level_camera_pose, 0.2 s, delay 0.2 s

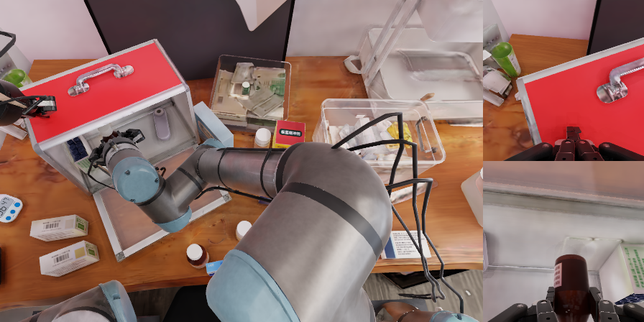R -330 671 395, -50 59 63, -79 0 -62, 41. L -395 492 352, -8 87 48, 99 1 16, 0. Camera 753, 2 89 45, 100 -2 0
R417668349450559563421500438041 L401623338492587548599501516000

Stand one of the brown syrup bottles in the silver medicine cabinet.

R413672354450559563421500438000 L401624337492588547599501516000
